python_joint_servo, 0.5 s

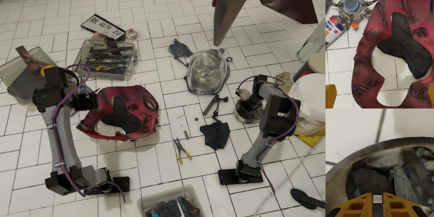R joints -19 108 71 -48 -5 -40, 336 -414 39, 10 5 -99, 35 -94 -1, 8. L joints 13 77 97 -83 5 10, 274 359 310, 46 1 -89, 3 -100 0, 93. Camera -164 49 984, 50 -2 -87, -7 -100 -2
right.servo_j([-0.335, 1.884, 1.239, -0.846, -0.087, -0.692])
right.gripper.move(0.008)
left.servo_j([0.226, 1.340, 1.686, -1.444, 0.091, 0.175])
left.gripper.move(0.093)

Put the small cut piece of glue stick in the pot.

right.servo_j([-0.339, 1.882, 1.256, -0.812, -0.129, -0.715])
right.gripper.move(0.002)
